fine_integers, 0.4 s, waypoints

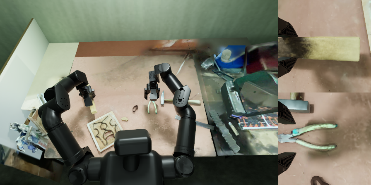R 541 -130 65, 0 0 -100, 1 100 0, 61. L 553 346 80, 24 9 -97, -35 94 0, 40. Camera -124 -49 1155, 55 1 -83, -1 -100 -2
54075,-12965,6515,88,31396,27,6138,55292,34619,8023,-5186,28342,688,3983

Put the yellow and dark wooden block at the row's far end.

54078,-12969,6514,85,31398,20,6168,57493,41495,7657,-2434,27867,95,0
